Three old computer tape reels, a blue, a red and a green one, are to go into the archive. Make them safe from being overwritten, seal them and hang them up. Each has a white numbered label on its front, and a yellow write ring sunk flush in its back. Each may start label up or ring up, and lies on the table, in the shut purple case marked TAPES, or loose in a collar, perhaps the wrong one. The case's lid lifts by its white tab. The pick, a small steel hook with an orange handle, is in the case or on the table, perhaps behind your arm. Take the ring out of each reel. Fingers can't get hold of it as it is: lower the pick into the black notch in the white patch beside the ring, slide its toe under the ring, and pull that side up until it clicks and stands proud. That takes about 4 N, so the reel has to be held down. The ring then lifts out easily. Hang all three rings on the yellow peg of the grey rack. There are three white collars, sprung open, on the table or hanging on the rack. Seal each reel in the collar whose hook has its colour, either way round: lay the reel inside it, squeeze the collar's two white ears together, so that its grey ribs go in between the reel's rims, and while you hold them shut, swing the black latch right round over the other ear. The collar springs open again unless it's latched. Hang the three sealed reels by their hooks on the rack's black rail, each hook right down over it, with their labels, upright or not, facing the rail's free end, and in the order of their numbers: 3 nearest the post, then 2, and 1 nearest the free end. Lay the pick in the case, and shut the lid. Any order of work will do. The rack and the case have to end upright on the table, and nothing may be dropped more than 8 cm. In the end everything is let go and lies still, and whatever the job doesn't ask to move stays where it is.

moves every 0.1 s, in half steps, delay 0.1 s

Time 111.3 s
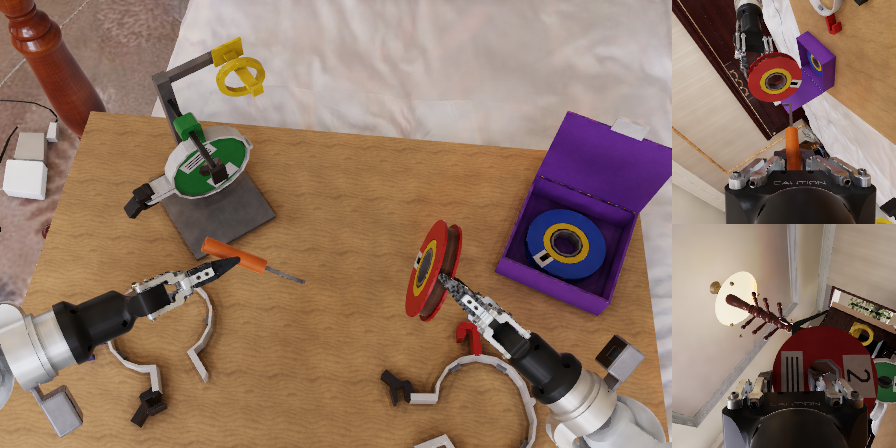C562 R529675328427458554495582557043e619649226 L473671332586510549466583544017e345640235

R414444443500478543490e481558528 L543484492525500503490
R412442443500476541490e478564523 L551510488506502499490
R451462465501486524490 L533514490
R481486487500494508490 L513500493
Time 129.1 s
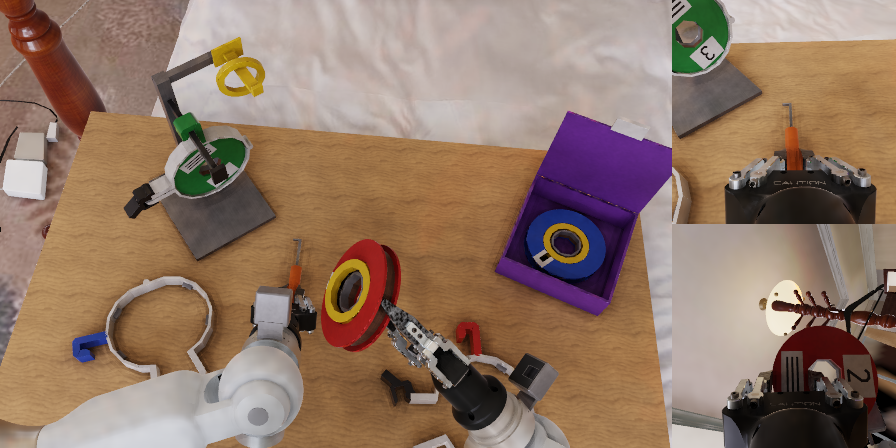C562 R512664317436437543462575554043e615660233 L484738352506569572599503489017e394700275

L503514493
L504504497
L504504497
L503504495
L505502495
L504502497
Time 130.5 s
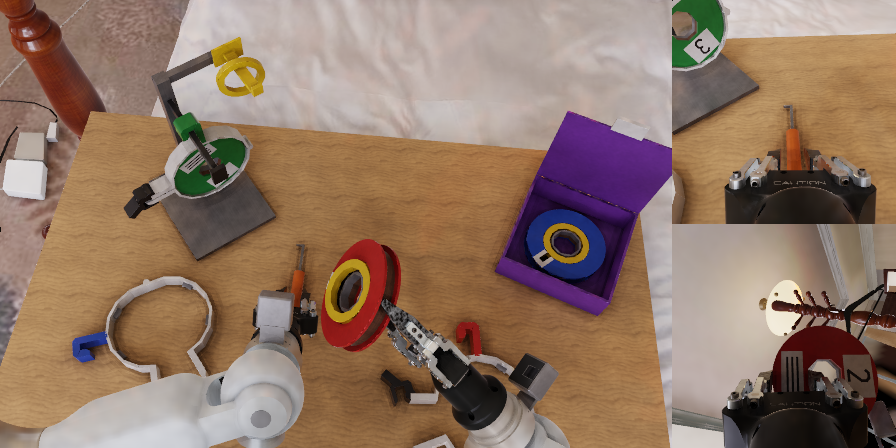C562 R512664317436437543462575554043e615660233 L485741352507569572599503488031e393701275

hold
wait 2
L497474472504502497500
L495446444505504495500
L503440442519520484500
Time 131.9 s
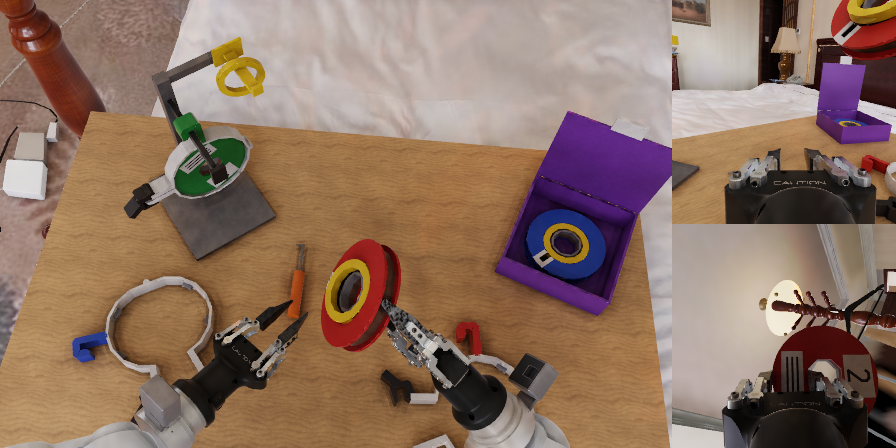C562 R512664317436437543462575554043e615660233 L488713333569516570572496430029e356673252

L497442486540546505500
L500432488540548507500
L498430490541548511500
L499428494539546515500
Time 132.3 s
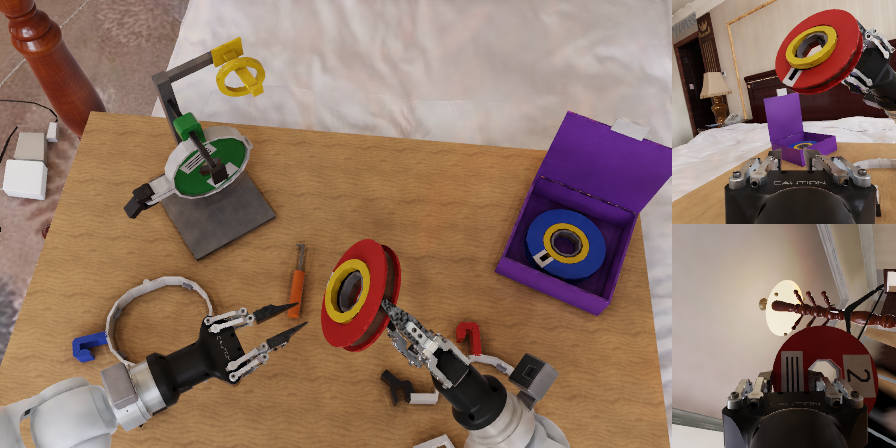C562 R512664317436437543462575554043e615660233 L490700327591502542541520411028e352664251

L500426492538546517500
L500422492537546522500
L502422491537544525500
L504422491536542530500
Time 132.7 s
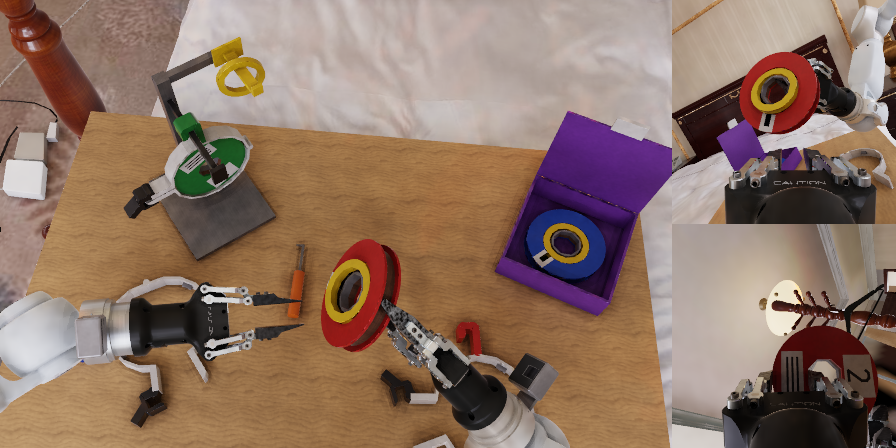C562 R512664317436437543462575554043e615660233 L491687322599510509503546411028e353660255

L504424489535542532500
L506424489533540534500
L506426491531538537500
L506450497518522521500
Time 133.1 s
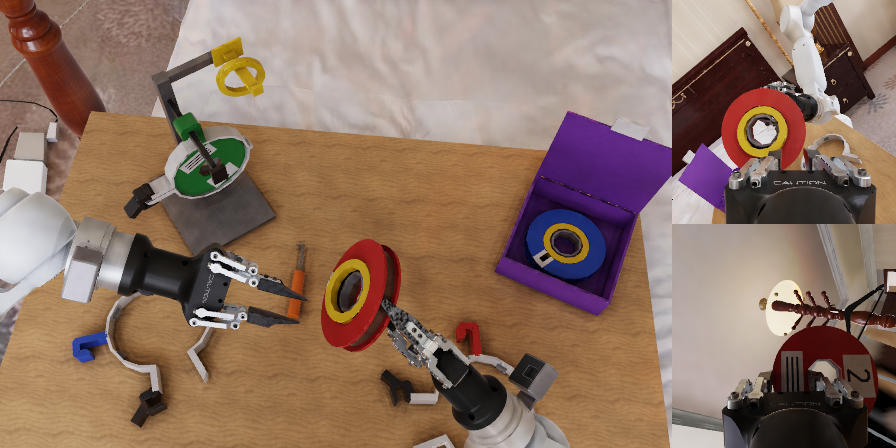C562 R512664317436437543462575554043e615660233 L491674317592536483463560429028e358659267

L505474507507506503500
L499500504
hold
hold
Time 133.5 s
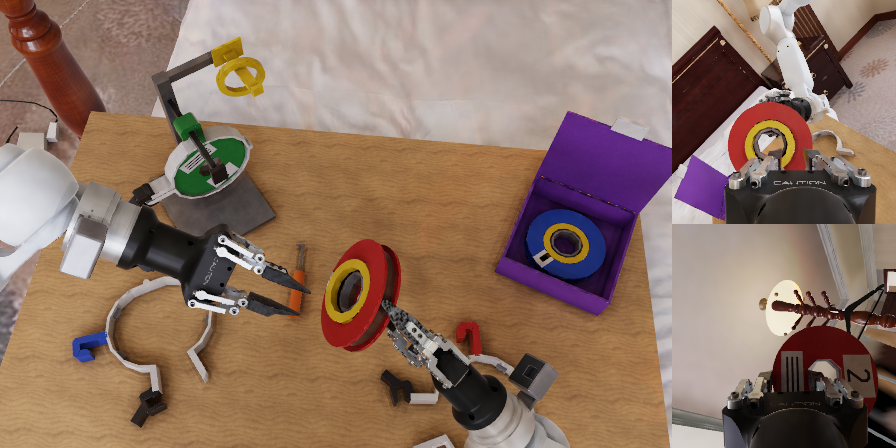C562 R512664317436437543462575554043e615660233 L492669317588542479456561435028e362658273

hold
L514506497501498504500
L526512495501496506500
L527510491503500506500
L521508492
L518506497500498502500
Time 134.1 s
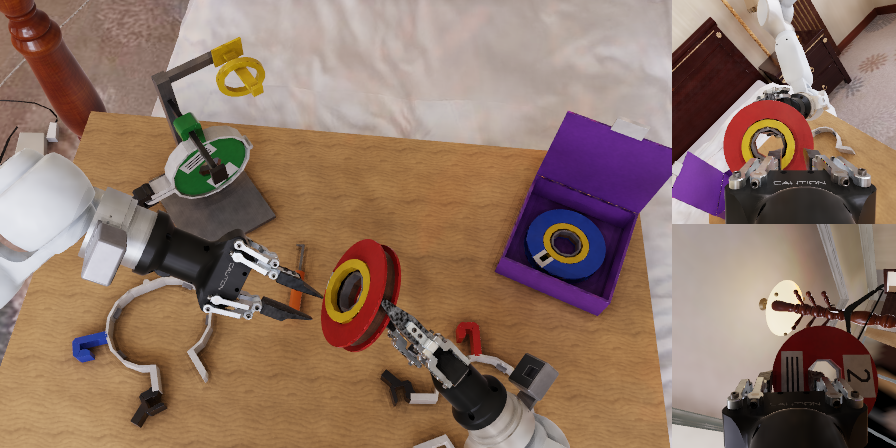C562 R512664317436437543462575554043e615660233 L496672317587545481454560435028e363659275

L516508497
L513506495
L513506495
L513506495
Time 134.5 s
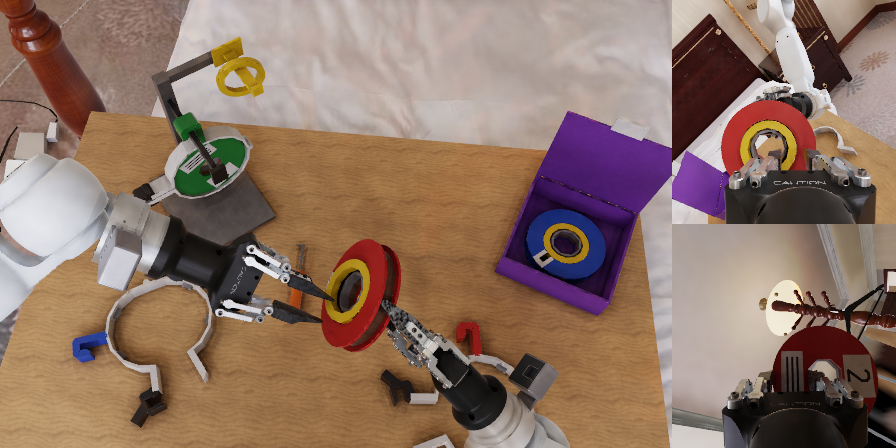C562 R512664317436437543462575554043e615660233 L499673316587546482455560434028e364659276

L513508495
L507506497
L504502497500500502472
L502500500500500502472
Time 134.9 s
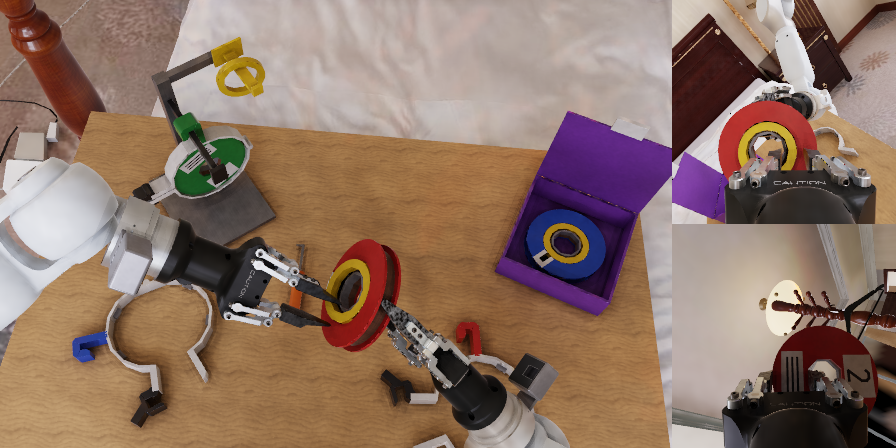C562 R512664317436437543462575554043e615660233 L501674316587546482455560434023e365660277

L502500500500500500482
L500500500500500500490
L500500500500500500490
L500500500500500500490
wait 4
L488492502
L476484503
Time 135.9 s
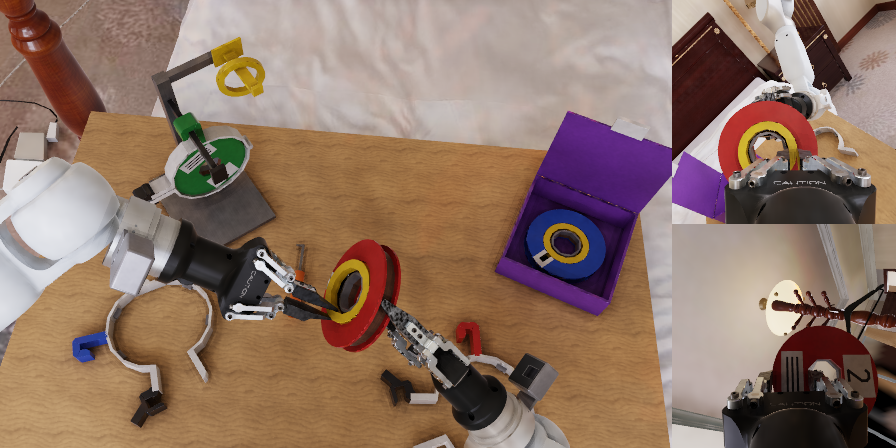C562 R512664317436437543462575554043e615660233 L501674316587546482454560434011e365659276

L452468507502496498490
L435454512501490494490
R519542490499516476490e519494448 L447462522500470480490
R537582483497530452490e531474407 L467478529500454467490
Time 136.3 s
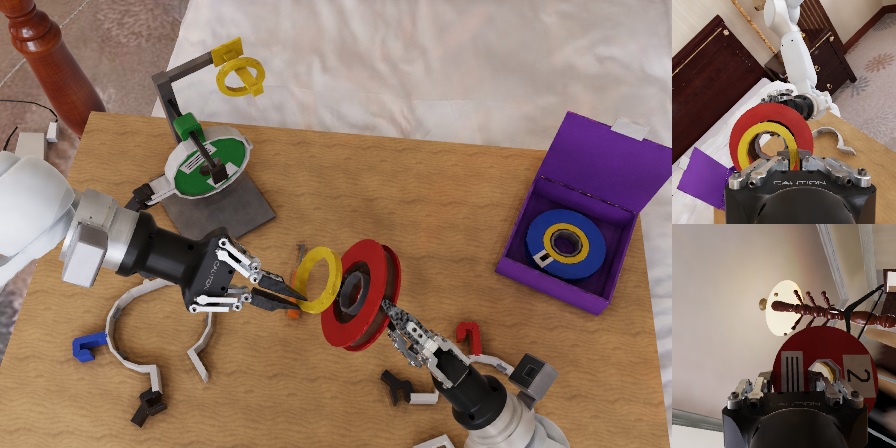C562 R512665317434439544466576555043e615659231 L492667318590542488462562431011e359656269

R549594480488532445490 L477502529498450466490
R537580479485528444490 L483504538498450468490
R531566480483522442490 L489516549498448470490
R529556482479520443490 L493522558499446472490
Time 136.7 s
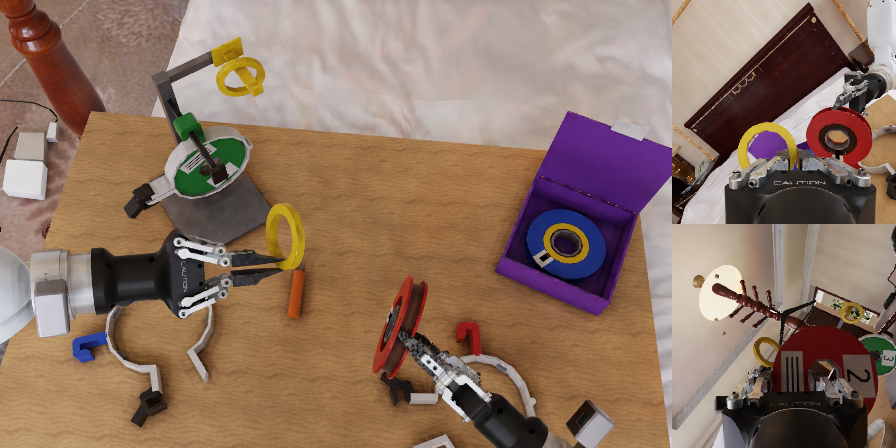C562 R521685314427473563512586550043e621650211 L486665329595517525508566425011e349651251

R525548483477516443490 L499530567499446474490
R521546482477512443490 L502530577501446475490
R519540484477510443490 L507532582502446477490
R517538484475508442490 L509532588502444477490
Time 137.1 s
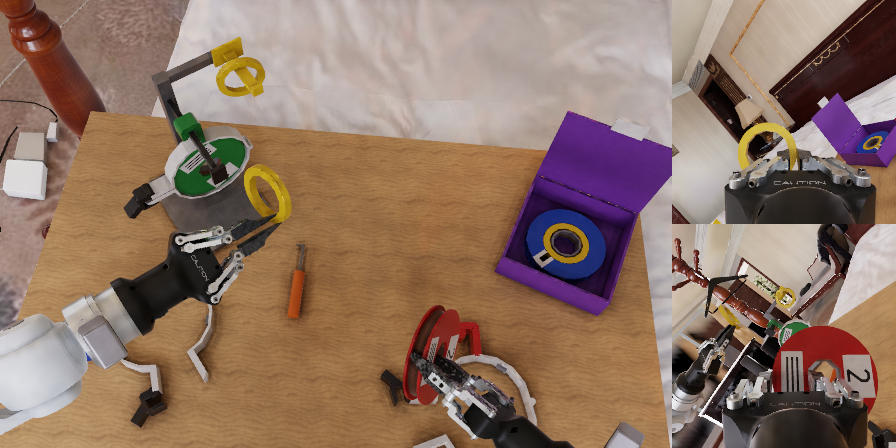C562 R528698311434518573554578531043e621639192 L484669347578499563550562439011e351657252

R515536485475504442490 L512534593504444479490
R516538487475500444490 L510538598505444483490
R520544486473498442490 L509538602508444486490
R520548486473494442490 L508538604508442488490
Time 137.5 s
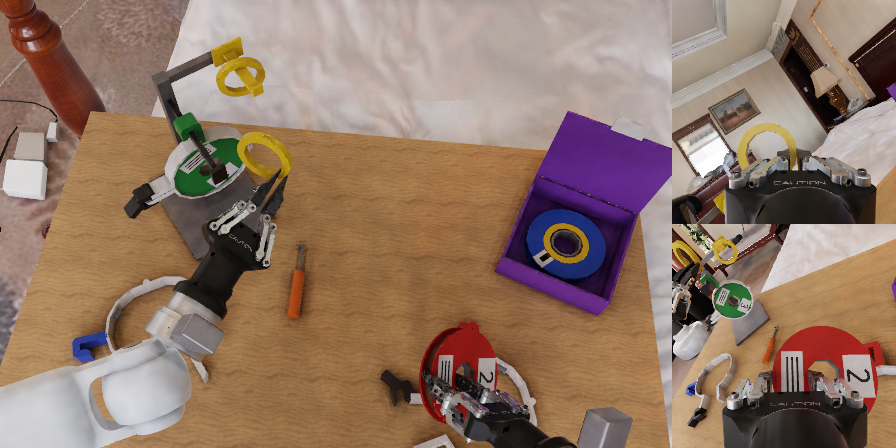C562 R534710308454559566584552513043e620638190 L485675367544487589578555470010e368680267

R524556485475488442490 L504540607509440492490
R528566485473484444490 L504538605509438494490
R535580483473480446490e496542609 L497534604512436498490
R544588486473474446490e489544604 L497528602512436500490
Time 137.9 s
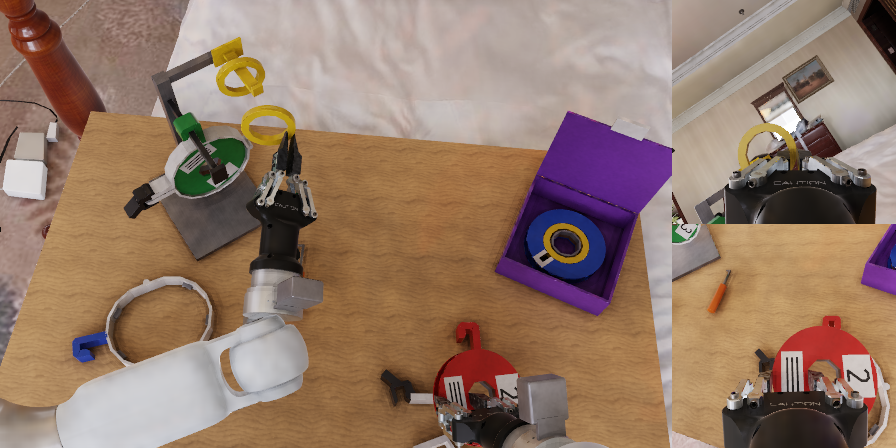C562 R541723304480585548598515514043e622642207 L486682387501478598585551511010e399699279

R524560489482484471490 L494522564506462501490
R504518499497496493490 L495510525500488502490e539508501
R502504498 L487502507e503506493
R502504498 L494502503
